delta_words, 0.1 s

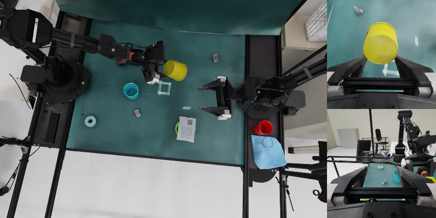R 144 689 202, -99 -13 -4, -4 3 100, 67. L 17 810 366, 72 70 4, 1 4 -100, 61. Camera 949, 1 97 23, 100 -1 0

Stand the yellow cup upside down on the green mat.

R right 0 open 1 L right 1 down 11 away 7 tipnear 1 ccw 2 tipleft 14 close 40
